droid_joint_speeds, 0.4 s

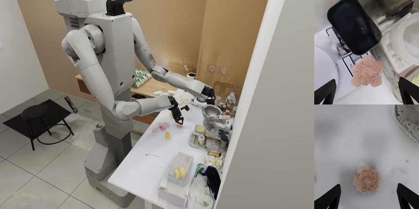R joints -36 -5 88 74 -78 -37 -44, 417 252 69, 32 28 -91, 65 -76 0, 73. L joints 14 24 -9 -72 -9 52 37, 650 345 117, 40 -15 -91, -38 -92 -1, 81. Torso joints -100. Base. Camera 892 -837 1026, -44 70 -56, 84 54 0

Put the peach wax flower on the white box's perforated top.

[0.02, 0.06, 0.07, -0.20, 0.07, 0.09, 0.14, 0.17, 0.00, 0.00, 0.00, 0.00, 0.00, 0.00, 0.00, 0.09, 0.000, 0.000, 0.000, 0.000]
